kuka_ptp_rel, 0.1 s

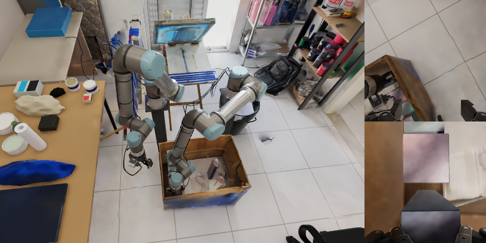R joints -144 4 62 -155 -95 -54, -484 207 -480, 8 4 -100, 0 -100 -3, 64. L joints 236 -59 135 -166 -90 175, -421 398 -106, -1 0 -100, 48 88 0, 87. Camera -1037 220 1119, 60 -7 -79, -12 -99 0

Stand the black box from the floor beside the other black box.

R: GRIP(24.1)
L: GRIP(87.6)
